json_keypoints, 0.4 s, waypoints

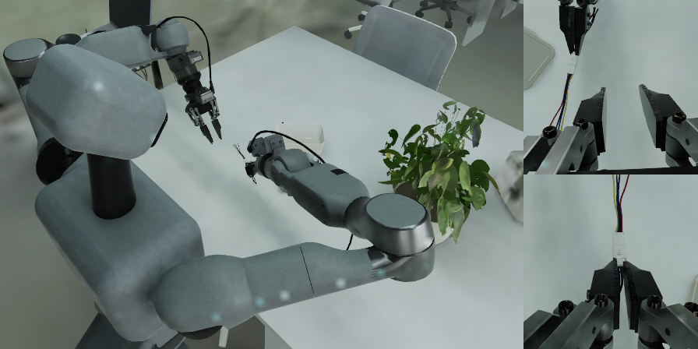R 443 145 123, 23 72 -66, 95 -30 0, 8. L 394 237 201, -4 -57 -82, -100 8 0, 25. Camera -144 -518 999, 48 50 -72, 72 -69 0
{"right": {"points": [416.0, 58.4, 201.8, 429.5, 148.9, 123.0, 456.6, 140.4, 123.0]}, "left": {"points": [399.2, 304.7, 300.1, 371.6, 238.3, 201.4, 416.7, 234.9, 201.4]}}

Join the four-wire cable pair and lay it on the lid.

{"right": {"points": [479.5, 28.0, 145.0, 526.4, 104.8, 64.9, 542.2, 92.5, 64.9]}, "left": {"points": [399.0, 305.7, 301.1, 371.3, 239.5, 202.2, 417.6, 236.0, 202.4]}}
